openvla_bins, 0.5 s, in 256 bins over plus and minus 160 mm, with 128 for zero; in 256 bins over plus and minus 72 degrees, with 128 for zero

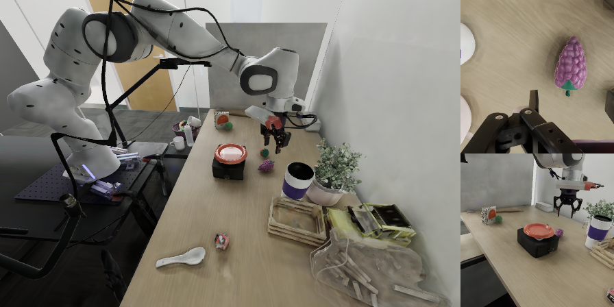R 172 -23 687, 2 81 58, -50 -50 71, 65. Camera 539, 0 -78 -62

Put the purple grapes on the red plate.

128 128 128 129 128 129 190
